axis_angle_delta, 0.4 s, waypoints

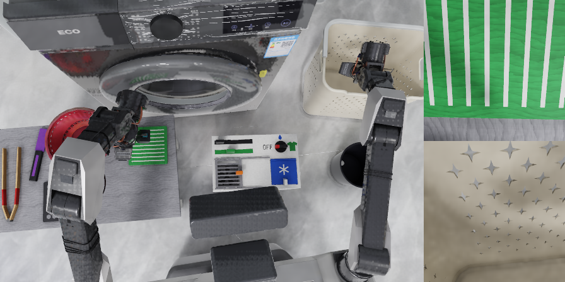R 571 -524 323, 48 -17 -86, -32 -95 1, 31. L 390 267 470, 5 31 -95, -99 10 -2, 80. Camera 196 25 1400, 17 -2 -99, -14 -99 0

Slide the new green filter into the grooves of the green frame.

right position: -2.7 5.2 8.2; rotation: 0.79 -0.48 0.38 10.0; gripper: 3.2
left position: -0.4 -0.1 -5.6; rotation: 0.99 0.11 -0.01 3.5; gripper: 8.0
